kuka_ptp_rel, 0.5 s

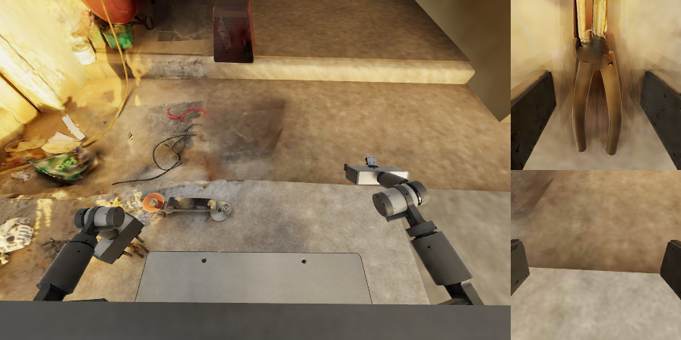R joints 111 -91 73 76 -10 -52 -158, 614 -387 223, 72 0 -70, 0 -100 0, 86. L joints -89 -94 87 -76 4 75 -60, 371 469 16, 0 1 -100, 89 -46 0, 54. Torso joints 61. Base. Camera 150 -2 895, 56 0 -83, 1 -100 0

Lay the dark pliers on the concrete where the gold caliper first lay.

L: PTP_REL {A1 3.18, A2 -0.61, A3 -0.79, A4 -16.64, A5 0.29, A6 12.76, A7 1.86}
L: GRIP(54.7)
SET_base({forward 0.0, left 0.0, turn_left -0.06})
